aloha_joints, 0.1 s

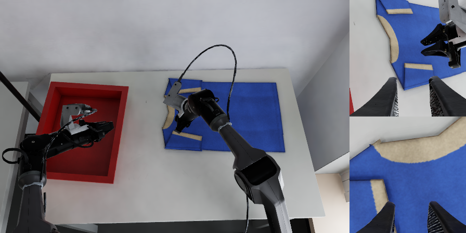R joints 28 134 -116 9 64 -37, 440 -11 75, 12 22 -97, 89 -45 1, 28. L joints 17 81 -55 -71 63 56, 350 216 230, 53 -66 -53, -31 -74 60, 27. Camera 12 17 1035, 42 0 -91, 0 -100 0
[0.291, 1.413, -0.963, -1.241, 1.092, 0.981, 0.29, 0.496, 2.338, -2.016, 0.166, 1.119, -0.649, 0.30]

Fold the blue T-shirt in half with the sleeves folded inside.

[0.291, 1.413, -0.963, -1.241, 1.092, 0.981, 0.30, 0.525, 2.381, -2.070, 0.075, 1.066, -0.395, 0.30]
